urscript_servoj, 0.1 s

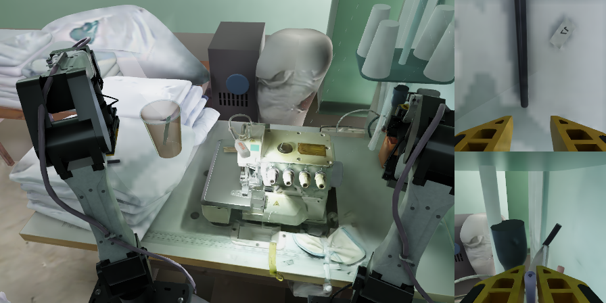R joints -21 106 38 70 -8 -1, 456 -375 206, 97 -22 4, -22 -97 1, 8. L joints 25 104 91 -75 1 -77, 311 371 162, 3 1 -100, 98 22 3, 29. Camera -252 -19 699, 72 12 -68, 11 -99 -5
servoj([-0.3708, 1.8464, 0.6680, 1.2151, -0.1470, -0.0141]) # right
rq_move(234) # right
servoj([0.4429, 1.8177, 1.5799, -1.3089, 0.0118, -1.3444]) # left
rq_move(175) # left

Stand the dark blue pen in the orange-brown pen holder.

servoj([-0.3680, 1.8966, 0.6296, 1.2374, -0.1525, -0.0149]) # right
rq_move(254) # right
servoj([0.4492, 1.8244, 1.5186, -1.2757, 0.0077, -1.3292]) # left
rq_move(174) # left
